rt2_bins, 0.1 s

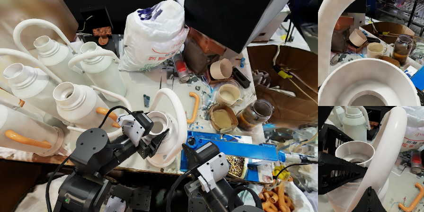R 171 -23 414, 77 56 -29, 59 -81 1, 0. L 241 56 372, 71 -65 -27, -66 -75 4, 71. Camera 102 11 781, 43 10 -90, 12 -99 -6

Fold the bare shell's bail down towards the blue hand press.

0 130 128 126 129 128 129 255 128 128 128 128 128 128 172
